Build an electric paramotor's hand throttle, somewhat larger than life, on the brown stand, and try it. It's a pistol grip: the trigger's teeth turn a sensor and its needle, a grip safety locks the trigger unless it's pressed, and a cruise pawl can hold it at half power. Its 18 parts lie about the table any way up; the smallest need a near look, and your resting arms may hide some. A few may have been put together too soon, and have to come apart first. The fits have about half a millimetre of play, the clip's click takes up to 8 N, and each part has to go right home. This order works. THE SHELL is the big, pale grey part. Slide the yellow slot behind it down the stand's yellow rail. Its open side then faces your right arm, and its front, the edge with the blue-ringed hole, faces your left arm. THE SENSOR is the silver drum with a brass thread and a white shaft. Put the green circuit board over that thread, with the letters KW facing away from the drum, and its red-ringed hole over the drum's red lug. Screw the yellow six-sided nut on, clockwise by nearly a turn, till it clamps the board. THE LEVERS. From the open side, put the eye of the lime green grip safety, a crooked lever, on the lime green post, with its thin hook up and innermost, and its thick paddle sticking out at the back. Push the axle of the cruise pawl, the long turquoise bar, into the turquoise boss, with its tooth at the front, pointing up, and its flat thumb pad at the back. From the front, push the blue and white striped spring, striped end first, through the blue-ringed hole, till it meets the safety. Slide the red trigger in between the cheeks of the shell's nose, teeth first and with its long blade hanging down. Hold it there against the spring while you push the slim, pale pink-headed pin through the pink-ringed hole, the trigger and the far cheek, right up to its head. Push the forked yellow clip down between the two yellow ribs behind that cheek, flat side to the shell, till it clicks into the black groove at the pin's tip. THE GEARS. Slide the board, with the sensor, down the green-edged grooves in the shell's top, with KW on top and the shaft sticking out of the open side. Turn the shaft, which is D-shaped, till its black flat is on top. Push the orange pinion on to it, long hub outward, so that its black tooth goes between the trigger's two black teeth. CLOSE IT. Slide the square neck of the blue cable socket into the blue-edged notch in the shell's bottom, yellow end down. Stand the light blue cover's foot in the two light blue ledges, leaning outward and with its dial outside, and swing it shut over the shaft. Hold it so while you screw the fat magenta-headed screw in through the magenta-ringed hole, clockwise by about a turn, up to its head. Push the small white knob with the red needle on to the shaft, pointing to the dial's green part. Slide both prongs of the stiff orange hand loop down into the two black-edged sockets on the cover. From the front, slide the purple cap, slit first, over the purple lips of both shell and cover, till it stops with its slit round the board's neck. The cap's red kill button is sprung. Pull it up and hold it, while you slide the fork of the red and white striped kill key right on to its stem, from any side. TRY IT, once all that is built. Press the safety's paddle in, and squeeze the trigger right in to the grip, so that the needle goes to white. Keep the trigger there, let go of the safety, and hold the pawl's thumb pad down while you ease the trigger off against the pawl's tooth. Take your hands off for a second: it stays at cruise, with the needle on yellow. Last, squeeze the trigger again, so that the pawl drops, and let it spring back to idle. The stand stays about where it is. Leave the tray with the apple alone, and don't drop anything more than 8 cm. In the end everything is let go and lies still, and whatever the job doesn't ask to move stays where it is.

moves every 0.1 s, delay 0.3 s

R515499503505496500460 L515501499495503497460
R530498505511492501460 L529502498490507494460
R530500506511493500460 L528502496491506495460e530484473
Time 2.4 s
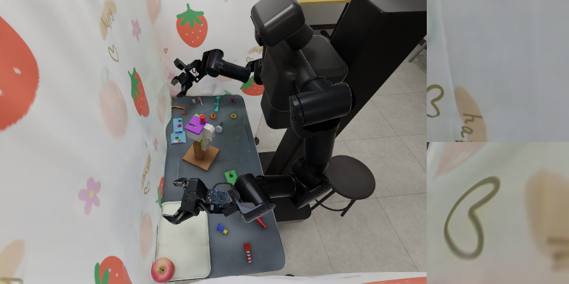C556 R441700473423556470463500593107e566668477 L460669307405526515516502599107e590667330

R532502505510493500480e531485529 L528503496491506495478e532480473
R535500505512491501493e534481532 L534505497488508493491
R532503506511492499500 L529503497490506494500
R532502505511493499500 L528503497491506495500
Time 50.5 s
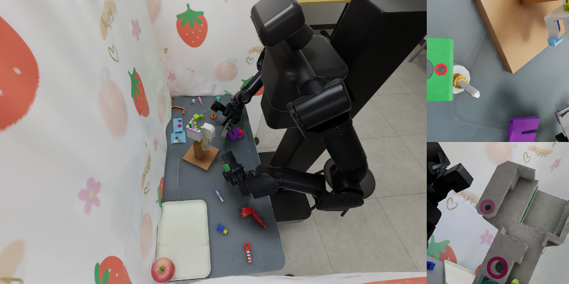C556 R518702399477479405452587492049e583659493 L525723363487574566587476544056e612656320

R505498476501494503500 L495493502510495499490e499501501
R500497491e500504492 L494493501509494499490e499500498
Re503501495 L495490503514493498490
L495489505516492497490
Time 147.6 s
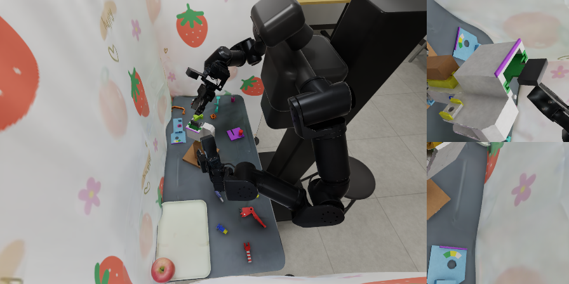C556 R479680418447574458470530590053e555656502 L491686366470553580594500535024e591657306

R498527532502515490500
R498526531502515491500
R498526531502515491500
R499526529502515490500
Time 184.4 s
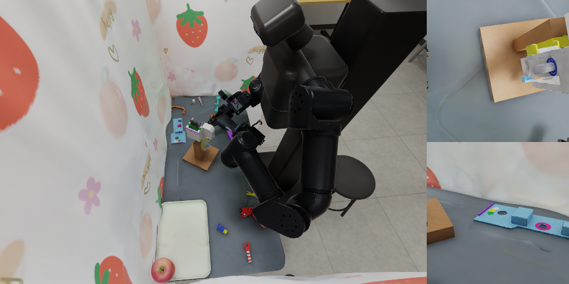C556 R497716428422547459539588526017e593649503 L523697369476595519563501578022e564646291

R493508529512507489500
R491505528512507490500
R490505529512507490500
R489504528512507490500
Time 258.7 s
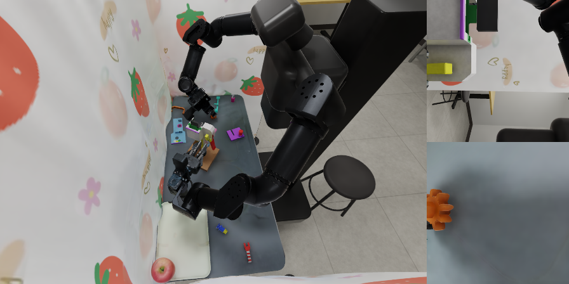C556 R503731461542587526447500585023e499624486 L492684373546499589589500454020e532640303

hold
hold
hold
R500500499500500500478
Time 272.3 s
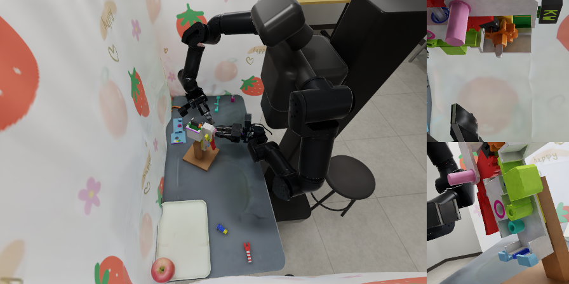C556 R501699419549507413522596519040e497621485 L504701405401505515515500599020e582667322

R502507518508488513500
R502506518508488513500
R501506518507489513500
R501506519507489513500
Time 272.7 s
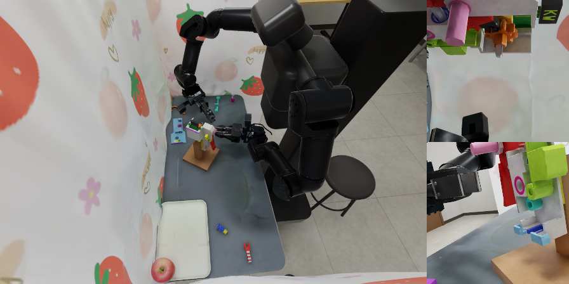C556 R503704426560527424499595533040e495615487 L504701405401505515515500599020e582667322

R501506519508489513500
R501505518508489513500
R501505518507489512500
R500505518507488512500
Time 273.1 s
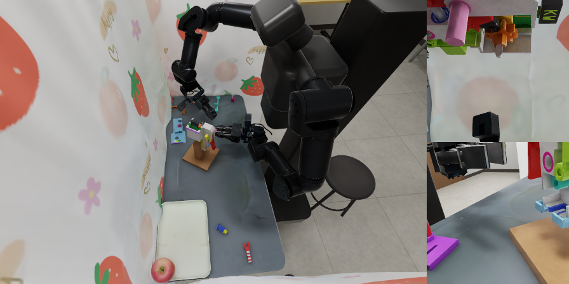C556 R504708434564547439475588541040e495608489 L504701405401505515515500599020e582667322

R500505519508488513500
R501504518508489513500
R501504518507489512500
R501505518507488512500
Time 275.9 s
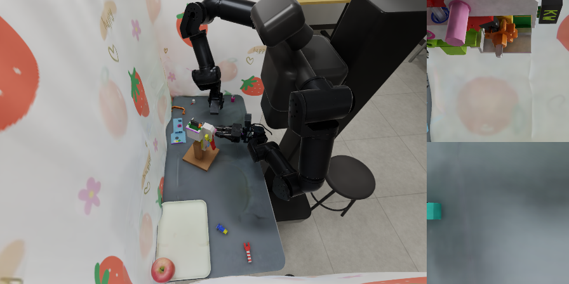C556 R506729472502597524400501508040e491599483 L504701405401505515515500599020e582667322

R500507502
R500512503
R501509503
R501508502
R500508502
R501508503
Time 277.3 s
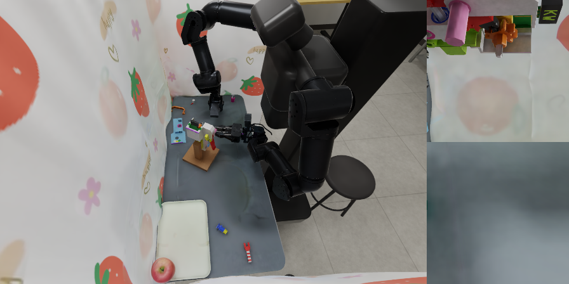C556 R506737474502597524400500508040e492605483 L504701405401505515515500599020e582667322

R500500500500500500461
R500500500500500500461
R500500500500500500474
R500500500500500500484
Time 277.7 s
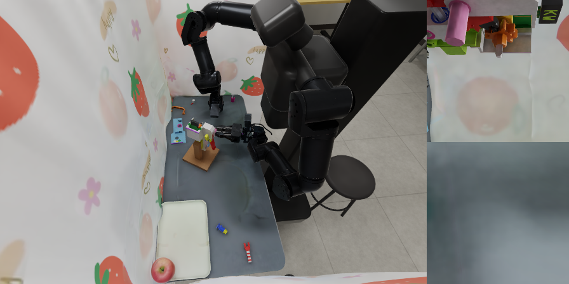C556 R506737474502597524400500508034e492606482 L504701405401505515515500599020e582667322

R500500500500500500483
R500500500500500500483
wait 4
R501485497498499500490 L506502496501507500500
R501470494497498499490 L512504492502513499500
R497472495 L510504490500511499500
R497477485494497500490 L510502492501511501500
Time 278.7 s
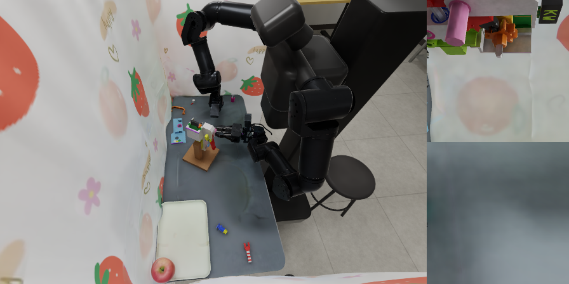C556 R507736474503597524400501507018e492605483 L505701405402505518518499598020e582666321

R503479475490494498490 L512502493503514502500
R503482476490494498490 L510506490501512501500
R503484475491495498490 L510505490501512501500
R505484470490494497490 L512504491502514502500
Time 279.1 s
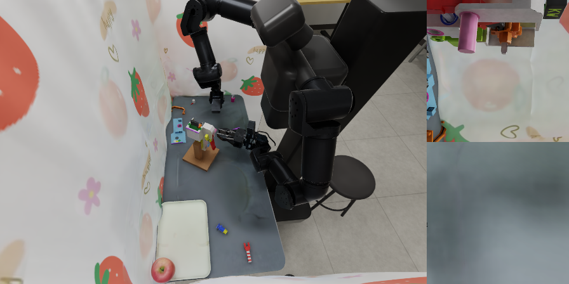C556 R508727469504598517400503503018e492596485 L510703402407504535535497594020e581662312

R503486471490494498490 L510505490500511502500
R503487472490494498490e504492508 L510505491500511502500
R505486469489494498490e504493507 L512504492501514502500
R504488471490495498490 L509506490500512502500
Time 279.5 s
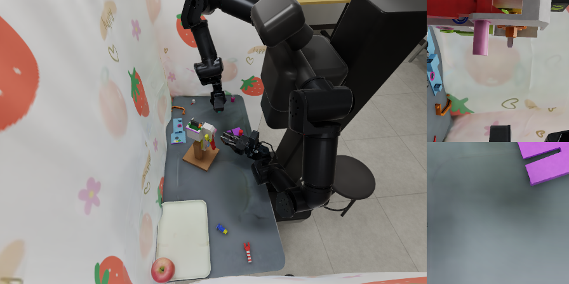C556 R510721458507600503401508493018e493590487 L515705399415502552552496585020e579659305

R504488471490494498490 L509505490500511503500e499496495
R504487468489494498490 L512505491501513503500e499497497
R504488471490495498490 L510506490500511502500
R503488472490494498490 L504506497500509502500
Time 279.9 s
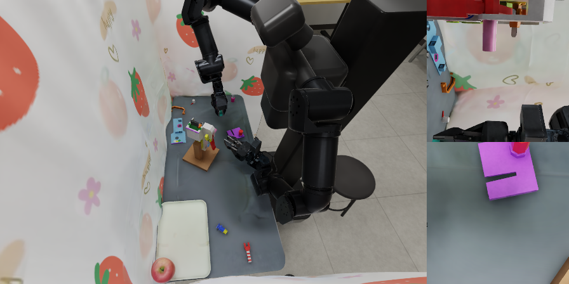C556 R513716446511599490402509483018e494588489 L520706396426498567567497574020e577656301

R505487468489493497490 L501504504500508503500
R504488471491495498490 L499502507500507503500
R504488471490495498490 L499500505501504501500
R506487468489493497490 L499499502
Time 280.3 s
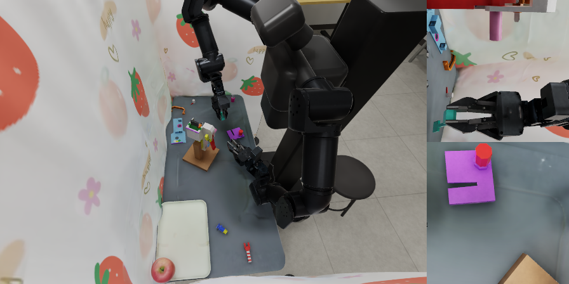C556 R515711434517596476405510472018e494586489 L524709394437496578578499563020e576656301

R505489473491494497490
R504489472490494498490
R506488468489494498490
R505489471491495497490
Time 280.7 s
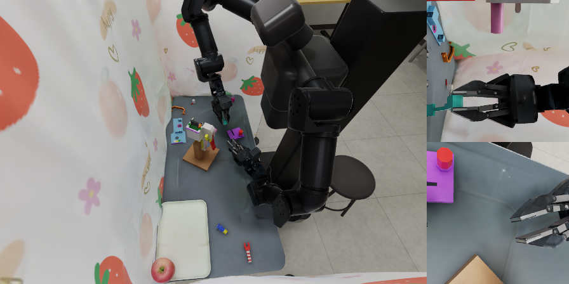C556 R517706422524591465408509462018e494586488 L524709395441495581581500559020e574656302

R506489471490494497490
R505489470489493498490
R506490473491494498490e496504489
R503494484495497499490e497501491
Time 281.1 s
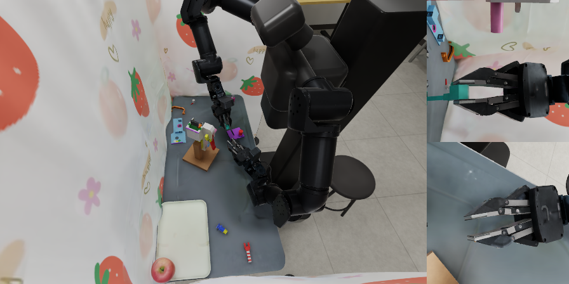C556 R520702410530584455412507453018e493588487 L524709395441495581581499559020e574656302

R502495488496498499490
R502495486495497498490
R502495486495497499490
R502496488496498499490
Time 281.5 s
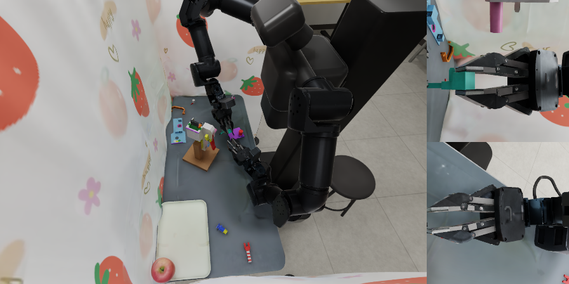C556 R522698401536578448415504447018e491590484 L524709395441495581581499559020e574656302

R502496490497498499490
R501496492
R501496492498499500490
R501497492497498499490
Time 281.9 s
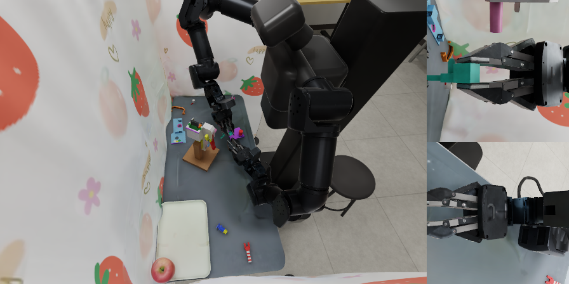C556 R523697396539574445417502444018e491592483 L524709395441495581581499559020e574656302

R502497492497498499490
R501498494
R500498497
hold
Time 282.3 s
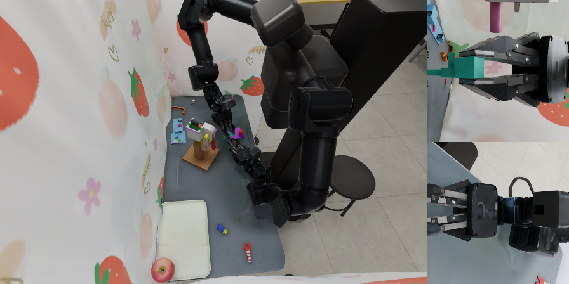C556 R523695394541572444419501442018e491592482 L524709395441495581581499559020e574656302

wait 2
L496499506501500501500
L492498511
L493499509
L494500506
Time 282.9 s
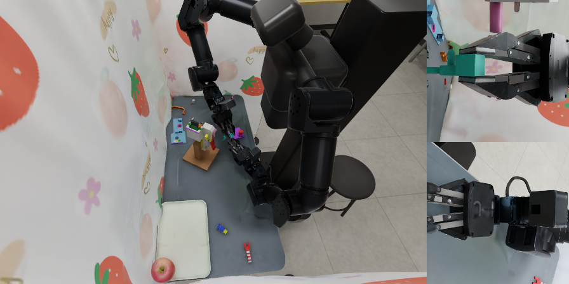C556 R523695393542571443419501441018e490593481 L523709396441494581581499559020e574657302

L494500507
L493499508
L494500507
L495500504
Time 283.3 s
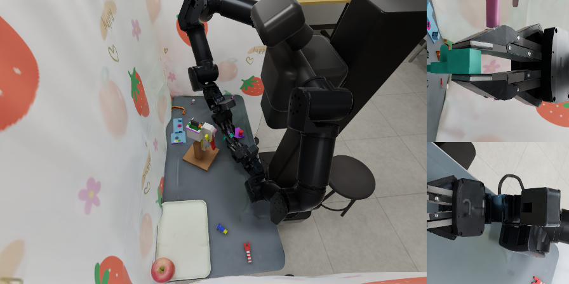C556 R523695392542571443419501441018e490593481 L521708399442493581581499559020e573658304

L495500504
L495500505
L495500506
L496500503
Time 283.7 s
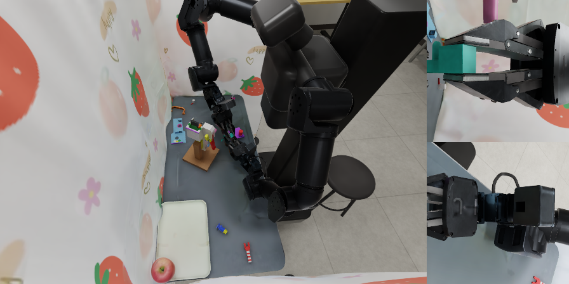C556 R523695392542571443419501441018e490593481 L519708402442493581581499559020e572659305

L498501500
L499501499
hold
hold
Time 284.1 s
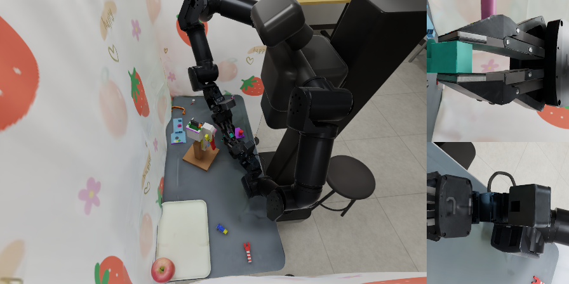C556 R523695392542571443419501441018e490593481 L518708404442493581581499558020e571659306

L499501499
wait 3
L499501499
L498501498
L499501499
L499500499
hold
hold
L500500500500500500481
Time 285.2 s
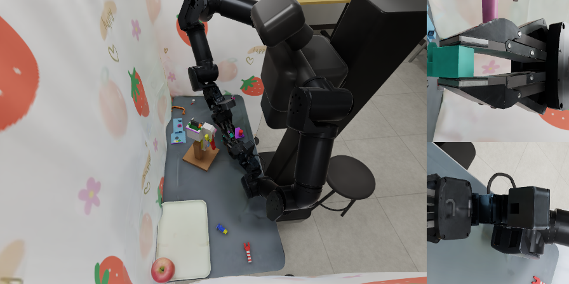C556 R523695392542571443419501441018e490593481 L517708403441493581581499559020e571659306

L500500500500500500481
L500500500500500500490
L500500500500500500494
L500500500500500500494
L500500500500500500494
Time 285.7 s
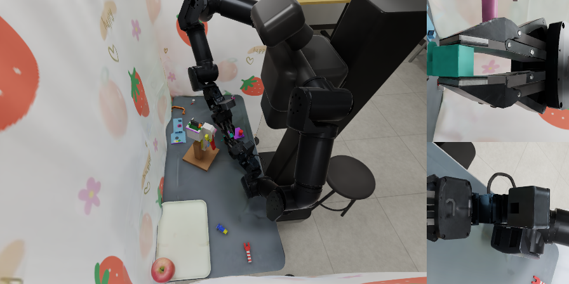C556 R523695392542571443419500441018e490593481 L517708403442493581581500558007e571659306

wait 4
R501500500500500500514
R501500500500500500510
R500500500500500500508
hold
hold
hold
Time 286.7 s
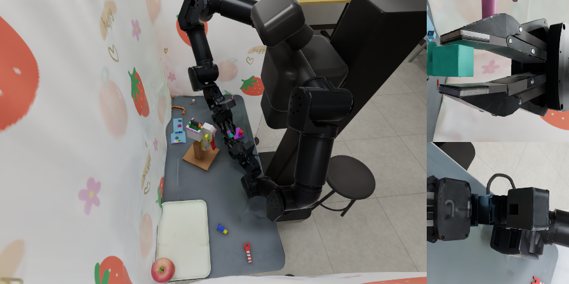C556 R524695392542571443419501441027e491592482 L517708403442493581581500559007e571659306

R495492507
R490483514
R486478517
R485477518
R490486511
R495496503
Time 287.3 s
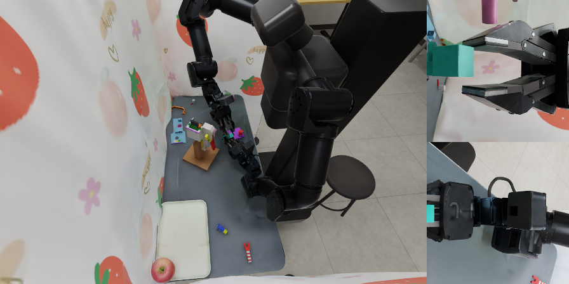C556 R521691396542571443419501441027e492589485 L517708403442493581581500559007e571659306

hold
hold
R504498495498506502491 L500496490503494497494
R506495490496513504491 L501491481506488494494
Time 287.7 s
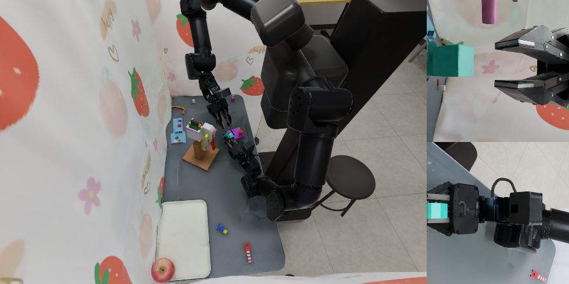C556 R518686399541571443419500441027e495585490 L517708403442493581581500559007e571659306

R510498489496515503494 L504490478507485494494
R511502489496515503500 L504490478507485494494
R511508491495515503500 L504490478507485494494
R510512493495514503500 L503490478507485494494
R509515495496514502500 L504490479506485494494
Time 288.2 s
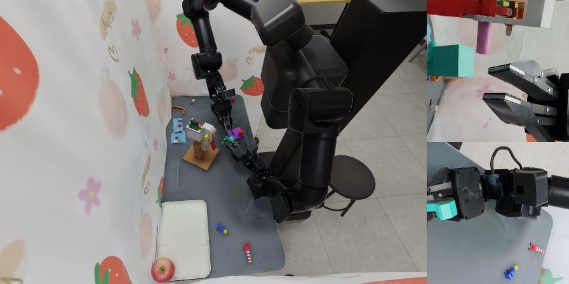C556 R519685395525570433410492458019e495587492 L517705396428492569569490571007e576658304

R509516496496515502500 L504490478506485494494
R509516495496515502500 L504490478506485494494
R510516495495514502500 L503490478505485493494e523494498
R509514494495513502500 L503490480504486494494e522493498
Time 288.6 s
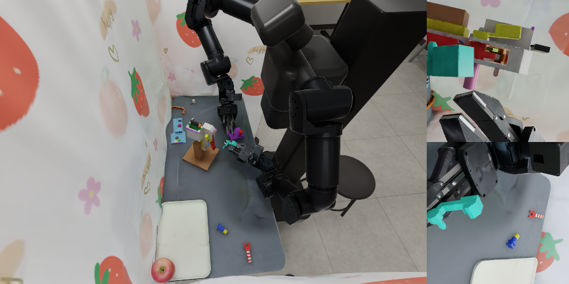C556 R520690392505566425403484480019e495596493 L518701386414493550550478583007e583656303

R508514494497512501500 L503493481504487494494
R506511494498509501500 L503494486503490496494
R505509493498505501500 L502497494501495498494
R502507493499503500500
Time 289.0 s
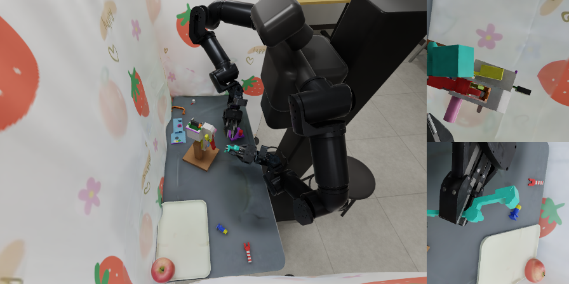C556 R521695390484560421403478502019e496609492 L519697377405498530529468590007e590654301

R501506493499502500500
R500505494499502501500
R500505494499502500500
R500505493499502500500
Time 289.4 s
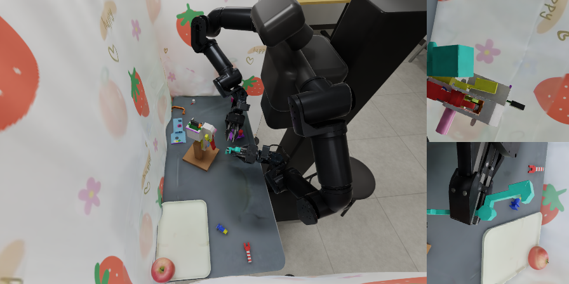C556 R522698388477558422403477511019e497616489 L519696374403501524523466591007e593653301

R500505494
R502503497
hold
hold
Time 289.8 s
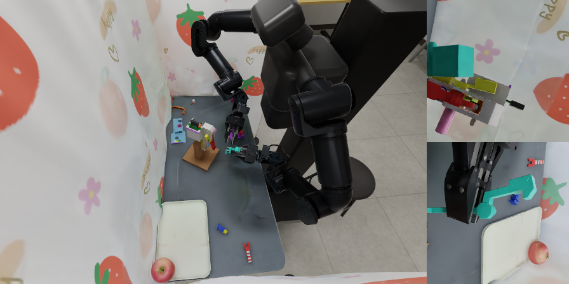C556 R521700386474557422404476514019e497619487 L519696375403501524523466591007e593653301

hold
R497505493499502501500
R495510488498502501500
R498509491
R499507493
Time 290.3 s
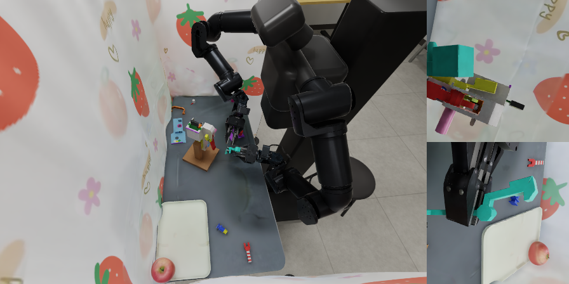C556 R521701385474556422404475515019e497620486 L519696375403501524523466591007e593653301

R498505491
R498505491
R499504493
R499503495
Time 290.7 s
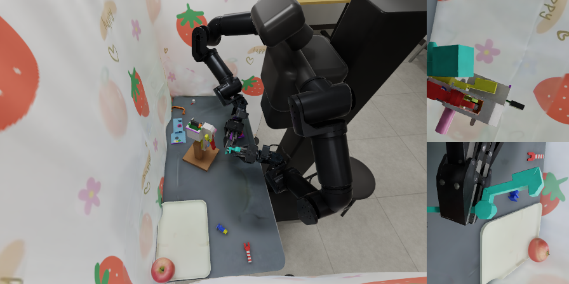C556 R519704381472555421404475516019e497624484 L519696375403501524523466591007e593653301

R499503495
R499504494
R499505494
R500503496
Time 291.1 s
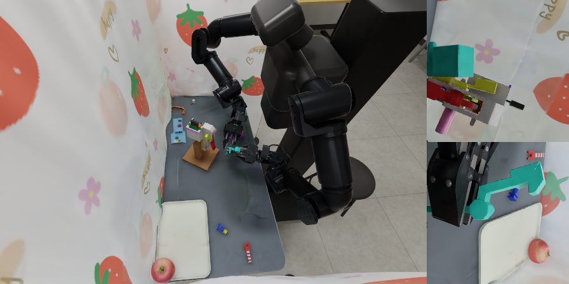C556 R518706379472555421404475516019e497625481 L519696375403501524523466591007e593653301

hold
hold
hold
hold
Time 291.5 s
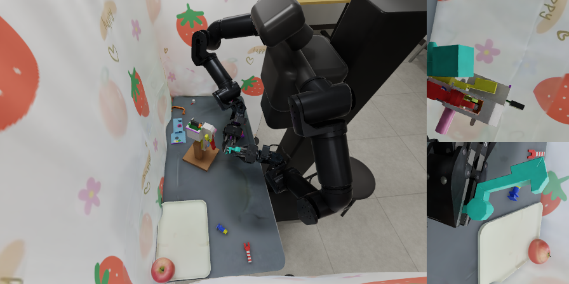C556 R518707377472555421404475516019e497626480 L519696375403501524523466591007e593653301

R500500500500500500482
R500500500500500500482
R500500500500500500491
R500500500500500500495
R500500500500500500495
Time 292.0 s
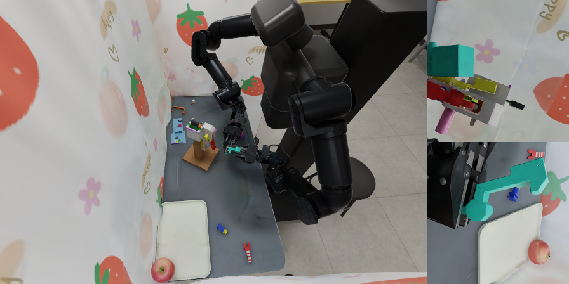C556 R518707377473555421404475516008e497626480 L519696375403501524523466591007e593653301

R500500500500500500495
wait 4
L500500500501500500514
L500500500501500500510
L511500497500500500507
L523500494
L530502492
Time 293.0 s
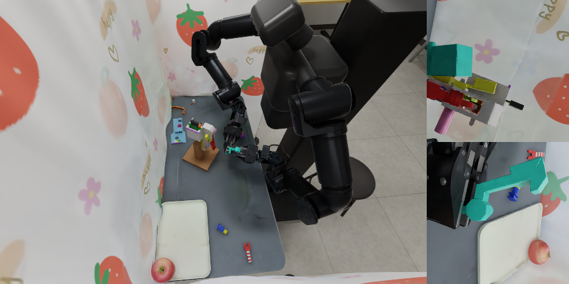C556 R518707377473555421404475516006e497626480 L519696374403500524523466591011e593653301

L531503491
R494501512501501507495 L519502494
R488502523502502515495 L507502497
R486504530503502517495
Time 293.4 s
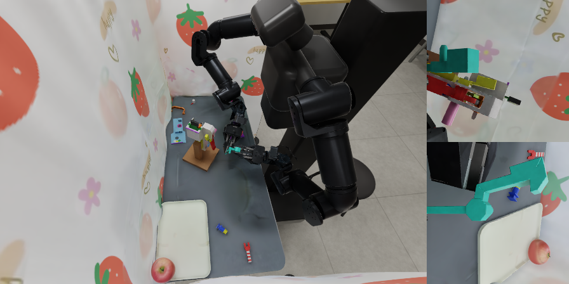C556 R518707377473555421404475516006e497626480 L528695373403500524523466591015e596652301

R486503530502502516495
R485504530503502517495
R485504531503501517495
R485503530503501517495
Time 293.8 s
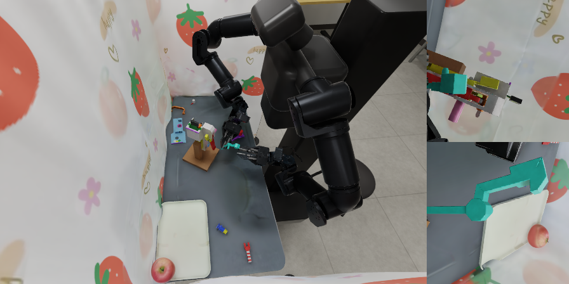C556 R513708385460550423412456518006e498626482 L531696372403501524523466591015e598651300

R483504531504502517495
R484504529504501517495
R484505529504500517495
R484505529504500517495
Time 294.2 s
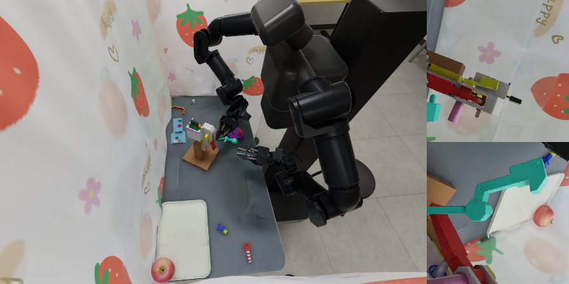C556 R507709397447540426426435517006e499626486 L531696372403500524523466591015e598651300

R482505528504501517495
R480506525503500516495
R478507523503499517495e511508513
R474508517504499517495e512511511
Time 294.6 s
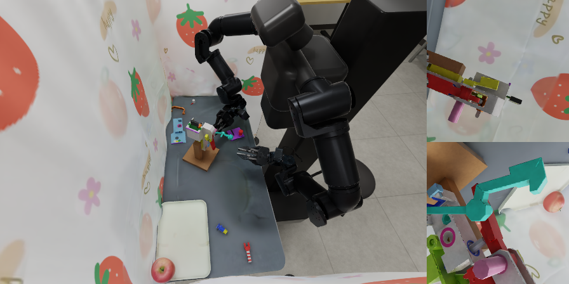C556 R500710408437529427446417514006e501626488 L531696372403500524523466591015e598651300

R471510512504500516495
R472507501503499517495
R476505494502498515495
R484504492501498510495e508513499
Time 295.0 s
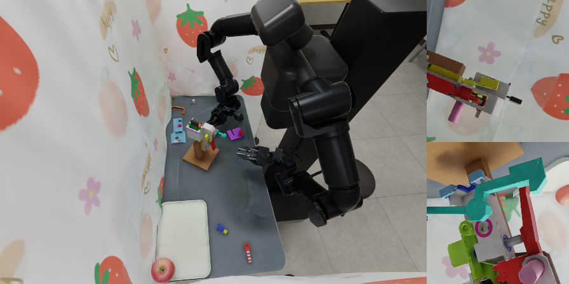C556 R490712416433516427467406509006e504629491 L531696372403500524523466591015e598651300

R489502491501499506495e509511504
R492502493501502503495
R493500491
R495499491
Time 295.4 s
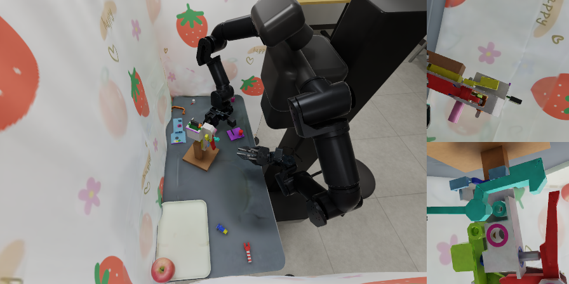C556 R481714413433506426485401506006e505634488 L531696372403500524523466591015e598651300

R495499493500499501495
R496500493e506505503
R495499493500500502495e507506504
R495500496
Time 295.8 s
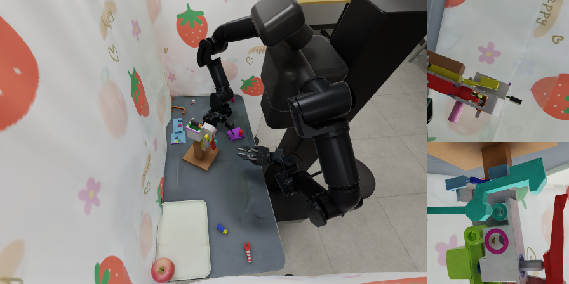C556 R479714410432505427487401505006e506636487 L531696372403500524523466591015e598651300

R497500496
R499499497
hold
hold
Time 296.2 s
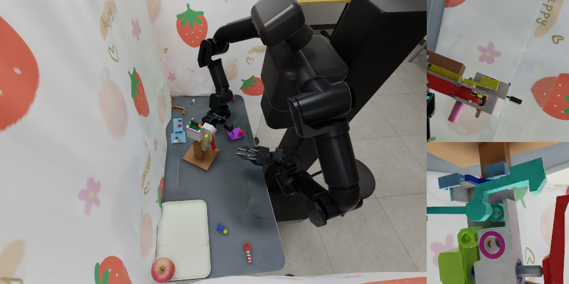C556 R477714408432504427488401505006e507637487 L531696372403500524523466591015e598651300

hold
R498500498500499500495
R497500495
R496499495501499500495
R497499496
R497498497
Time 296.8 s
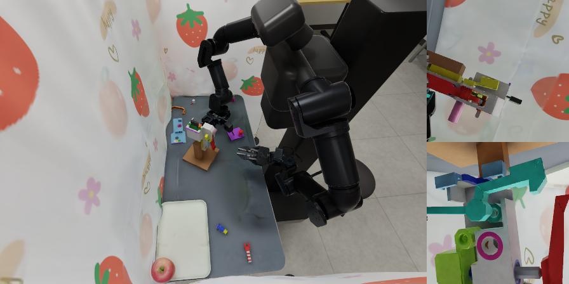C556 R477715407433504426488401505006e507637487 L531696372403500524523466591015e598651300

R498499497
R498499498
R498499498e503502503
R497499497e503502503
